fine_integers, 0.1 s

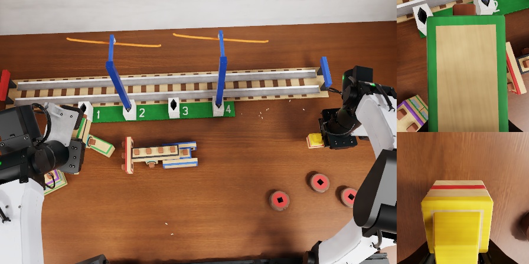R 327 -334 68, 1 0 -100, -100 -5 -1, 31. L 291 295 190, 48 -10 -87, -24 -97 -2, 31. Camera 29 22 899, 37 -1 -93, -4 -100 0
32681,-33361,6812,-22724,21656,-137,3052,29071,29465,18988,29791,-3679,7816,3147

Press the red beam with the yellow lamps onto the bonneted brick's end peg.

35779,-29812,13121,-24053,18366,-2290,0,29383,23854,21999,27653,-5123,9565,0
